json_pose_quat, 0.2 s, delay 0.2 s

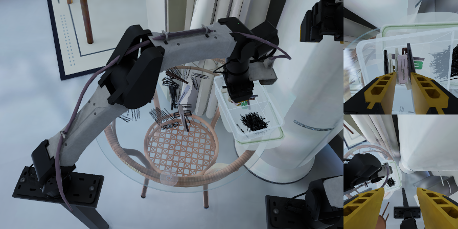R 275 -255 309, 46 -2 -89, 2 -100 3, 60. L 322 -130 49, 16 -21 -97, -95 -29 -9, 27. Camera -199 1 695, 54 7 -84, 12 -99 0
{"right": {"position": [0.275, -0.255, 0.309], "rotation": [0.012, 0.972, 0.011, 0.235], "gripper": 0.060}, "left": {"position": [0.322, -0.130, 0.049], "rotation": [0.037, 0.794, -0.594, 0.127], "gripper": 0.027}}

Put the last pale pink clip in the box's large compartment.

{"right": {"position": [0.275, -0.255, 0.308], "rotation": [0.011, 0.972, 0.011, 0.235]}, "left": {"position": [0.301, -0.102, 0.145], "rotation": [0.047, 0.790, -0.591, 0.159], "gripper": 0.030}}
